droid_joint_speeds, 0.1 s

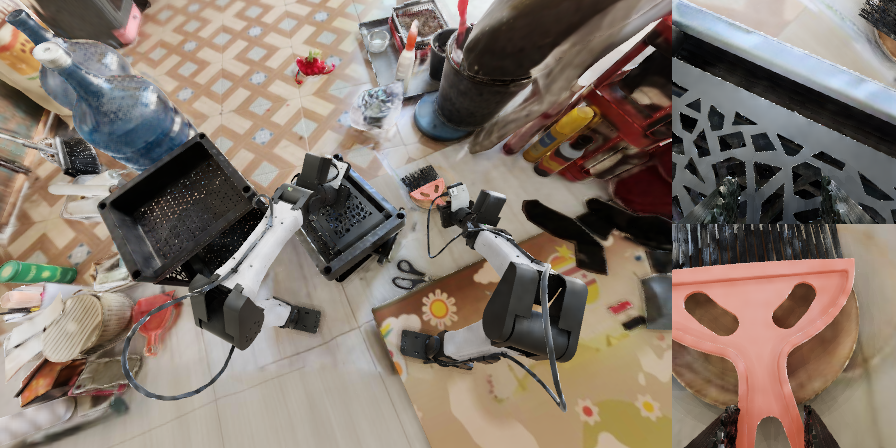R joints -7 108 56 2 -23 -28, 455 -224 51, 65 29 -70, 46 -88 6, 33. L joints -11 89 71 -36 12 -2, 392 113 171, 51 -32 -80, -30 -94 19, 41. Camera 89 16 777, 31 15 -94, 19 -98 -10

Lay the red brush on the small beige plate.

[-0.02, 0.17, -0.07, 0.25, -0.02, -0.01, 1.00, 0.02, 0.07, -0.14, 0.22, 0.02, 0.01, 0.57]
